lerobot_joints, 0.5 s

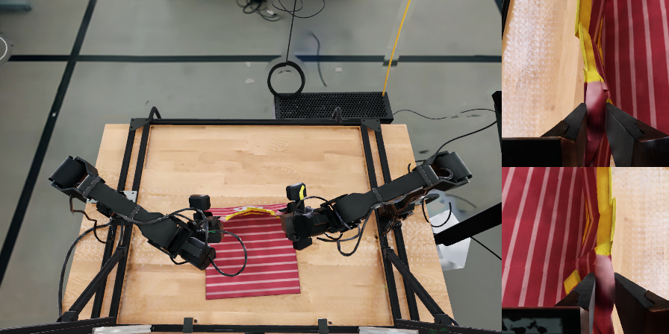R joints 20 88 58 -25 31 -10, -38 -83 148, 33 62 -71, 85 14 51, 12. L joints -29 94 66 -47 -42 -20, -63 116 153, 49 -50 -72, -85 -9 -51, 12. Camera -285 10 1033, 41 0 -91, 1 -100 0
{"right_j1.pos": 19.5, "right_j2.pos": 88.1, "right_j3.pos": 57.6, "right_j4.pos": -25.3, "right_j5.pos": 31.1, "right_j6.pos": -9.6, "right_grip.pos": 15, "left_j1.pos": -28.8, "left_j2.pos": 93.7, "left_j3.pos": 66.4, "left_j4.pos": -47.1, "left_j5.pos": -41.7, "left_j6.pos": -19.9, "left_grip.pos": 15}

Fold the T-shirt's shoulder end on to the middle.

{"right_j1.pos": 32.6, "right_j2.pos": 102.1, "right_j3.pos": 56.0, "right_j4.pos": -19.6, "right_j5.pos": 45.3, "right_j6.pos": -6.4, "right_grip.pos": 0, "left_j1.pos": -38.8, "left_j2.pos": 114.4, "left_j3.pos": 74.2, "left_j4.pos": -51.5, "left_j5.pos": -50.2, "left_j6.pos": -28.3, "left_grip.pos": 0}
